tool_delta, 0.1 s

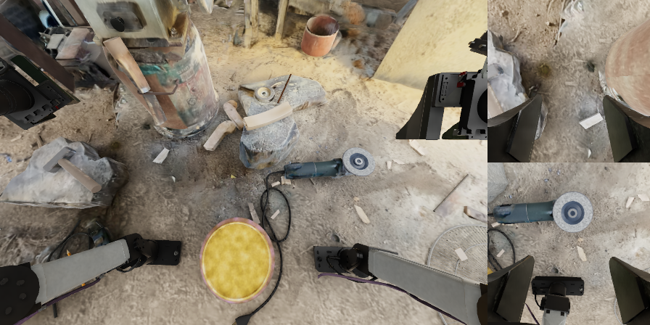R 360 292 170, 1 88 47, 100 0 -2, 87. L -475 334 282, -35 63 69, 83 -14 54, 70. Camera 612, -2 94 35, 100 2 0

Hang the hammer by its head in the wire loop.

R500500500 L488460508512485494499
